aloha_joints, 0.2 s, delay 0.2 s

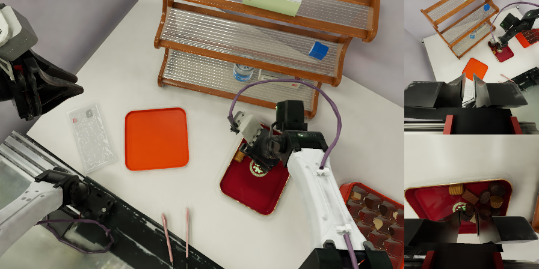R joints 31 124 93 -48 -18 -57, 365 -69 30, 0 37 -93, 100 -3 -1, 31. L joints 15 54 88 -71 36 24, 207 283 372, 80 -36 -48, -40 -92 1, 20. Camera 150 -1 762, 24 14 -96, 53 -85 1
[0.265, 0.941, 1.535, -1.245, 0.632, 0.418, 0.23, 0.539, 2.164, 1.621, -0.846, -0.322, -1.001, 0.36]

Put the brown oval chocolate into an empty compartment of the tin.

[0.265, 0.941, 1.535, -1.245, 0.632, 0.418, 0.23, 0.538, 2.165, 1.610, -0.823, -0.309, -0.978, 0.36]
